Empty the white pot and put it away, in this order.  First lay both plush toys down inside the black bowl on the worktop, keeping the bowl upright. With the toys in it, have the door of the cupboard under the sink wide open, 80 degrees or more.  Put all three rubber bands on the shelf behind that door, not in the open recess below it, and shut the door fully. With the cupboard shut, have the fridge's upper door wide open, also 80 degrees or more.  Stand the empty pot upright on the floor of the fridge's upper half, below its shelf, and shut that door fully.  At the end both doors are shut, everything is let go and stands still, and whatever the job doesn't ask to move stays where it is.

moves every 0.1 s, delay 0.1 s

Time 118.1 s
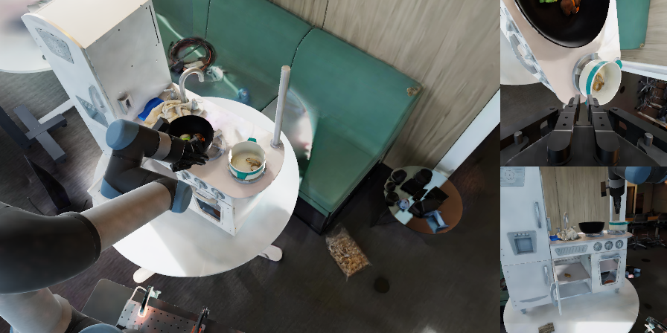C559 R467736394558577525564438545011

hold
R502501503498499501500
R509504509494496502500
R519508518488492505500
R529513525483488507500
R537516529480484511500
R543518528478481513500
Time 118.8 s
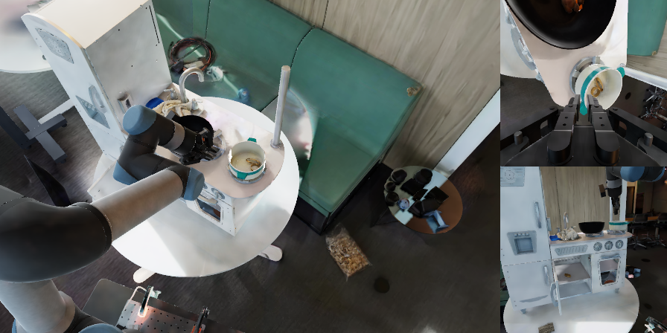C559 R474738401551584518562450560011

R547518525479480516500
R547517521480480517500
R545515516484480518500
R541513511487481517500
R535510507490484516500
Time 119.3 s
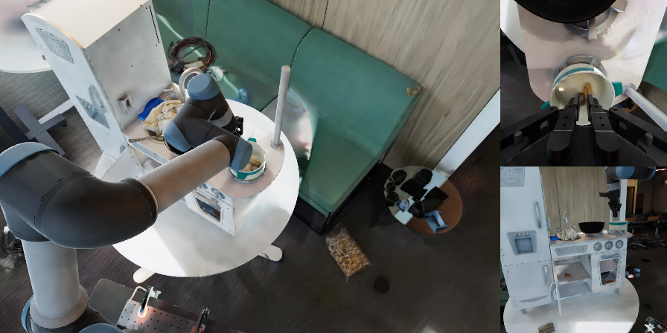C559 R494744411525597503546485587011

R527508504493488513500
R517506502496493508500
R508505500498497504500
R502505500
R500505500
